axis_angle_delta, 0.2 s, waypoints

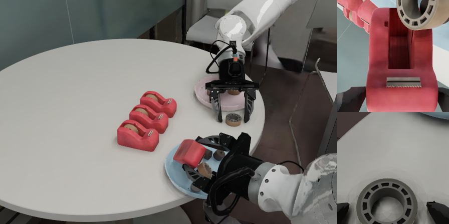R 268 -72 10, -22 73 -65, 96 29 0, 58. L 315 187 86, 84 -49 -21, 28 75 -60, 50. Camera 192 712 562, 26 -78 -57, -95 -32 0

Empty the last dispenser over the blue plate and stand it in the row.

right position: 0.0 0.0 0.0
left position: 0.4 0.1 2.0; rotation: -0.86 0.46 0.21 16.4; gripper: 0.8
